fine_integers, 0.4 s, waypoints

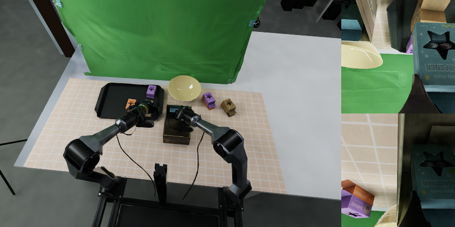R 393 -38 89, 50 -6 -86, 0 100 -7, 45. L 368 167 197, 72 0 -70, -2 100 -2, 45. Camera -170 11 982, 54 3 -84, 8 -100 2
39309,-3833,8879,-275,26157,-886,4494,36815,16668,19657,-317,23405,-180,4503

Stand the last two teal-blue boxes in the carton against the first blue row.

40350,-3762,8201,-142,25983,-691,4204,36830,16658,19686,-301,23399,-178,4196
